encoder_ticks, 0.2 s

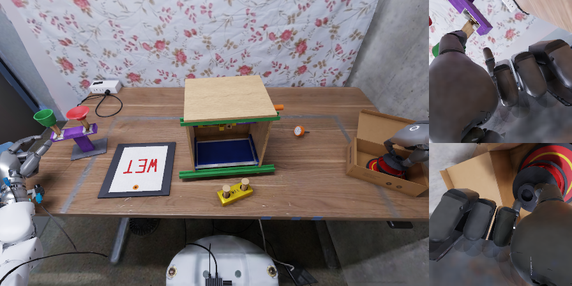R joints -72 -49 34 -94 -69 49 34, 446 -570 84, 2 -49 -87, -100 -8 2, 28, tips -58 -145 228, -57 -184 231, -20 -142 134, -1 -145 130, 17 -145 120. L joints 55 24 -26 -38 -7 -53 2, 499 600 130, 88 -44 -17, 44 90 0, 33, tips -77 146 216, -78 191 217, -35 150 115, -16 152 116, 7 157 113. Camera 42 28 609, 68 1 -74, 0 -100 -1
1234,1495,2436,974,1267,2605,2439,28,-58,-145,228,-57,-184,231,-20,-142,134,-1,-145,130,17,-145,120,2679,2322,1751,1612,1974,1446,2066,33,-77,146,216,-78,191,217,-35,150,115,-16,152,116,7,157,113

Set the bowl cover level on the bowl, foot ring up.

1234,1501,2425,982,1249,2599,2420,0,-58,-145,229,-57,-184,231,-20,-142,134,-1,-145,130,17,-145,120,2679,2322,1751,1612,1974,1446,2066,33,-77,146,216,-78,191,217,-35,150,115,-16,152,116,7,157,113
